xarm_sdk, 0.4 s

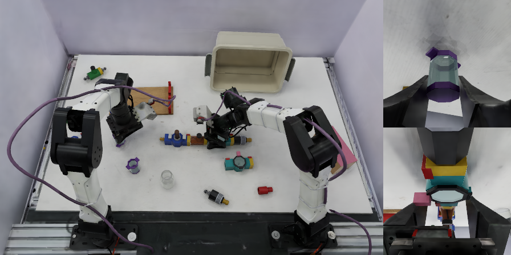R 337 -27 30, 0 69 -72, -100 0 0, 63. L 333 296 54, 1 0 -100, -86 -51 0, 34. Camera -184 49 954, 52 -1 -85, -1 -100 1
right.set_servo_cartesian([337.3, -26.6, 30.0, 179.8, 43.8, -90.0])
right.set_gripper_position(573)
left.set_servo_cartesian([333.1, 295.7, 53.8, -179.7, -0.2, -59.3])
left.set_gripper_position(307)

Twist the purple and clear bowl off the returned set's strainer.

right.set_servo_cartesian([337.3, -26.5, 30.0, 179.7, 43.8, -89.9])
right.set_gripper_position(568)
left.set_servo_cartesian([327.6, 295.7, 34.3, -180.4, 0.4, -59.1])
left.set_gripper_position(0)
